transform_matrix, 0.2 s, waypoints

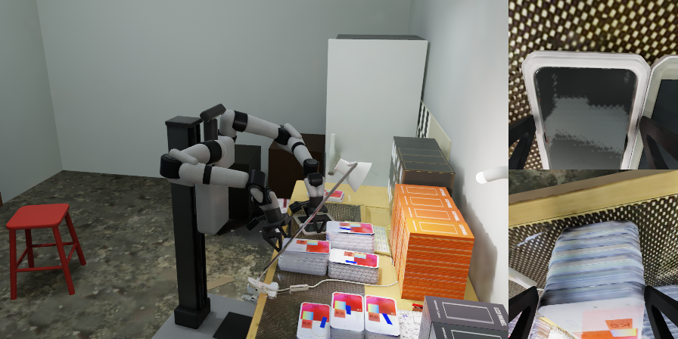R 455 -331 89, 35 -2 -94, 5 100 -1, 89. L 502 -28 20, 1 0 -100, -53 85 0, 89. Base. Camera 834 -1657 863, -32 88 -34, 94 34 0
right matrix: -0.934 0.048 0.353 0.455 0.042 0.999 -0.023 -0.331 -0.354 -0.007 -0.935 0.089; gripper: 0.089
left matrix: -0.846 -0.534 0.009 0.502 -0.534 0.846 0.002 -0.028 -0.008 -0.003 -1.000 0.020; gripper: 0.089
base: 0.000 0.000 0.000

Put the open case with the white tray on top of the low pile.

right matrix: -0.932 0.037 0.361 0.456 0.034 0.999 -0.015 -0.331 -0.361 -0.001 -0.932 0.089; gripper: 0.076
left matrix: -0.846 -0.533 0.005 0.502 -0.533 0.846 0.001 -0.028 -0.005 -0.002 -1.000 0.020; gripper: 0.074
